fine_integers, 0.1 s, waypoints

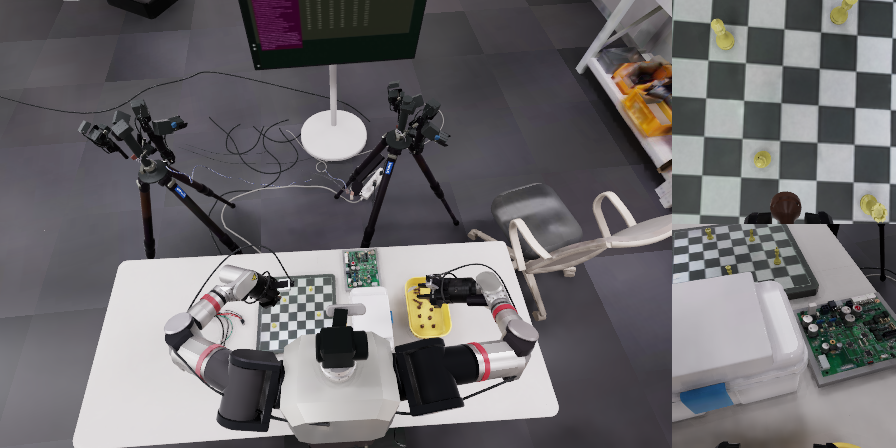R 307 -327 216, 22 80 -57, 96 -27 -1, 30. L 345 225 142, -1 -39 -92, -100 -7 4, 11. Camera -90 7 1497, 48 -2 -88, -6 -100 -1
30669,-32749,21575,-18871,-14268,-9872,3038,34507,22549,14196,20712,-19100,3737,1125

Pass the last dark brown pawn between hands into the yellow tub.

28456,-29439,24108,-16652,-13209,-11222,2978,32598,16349,18318,17906,-17353,6592,0
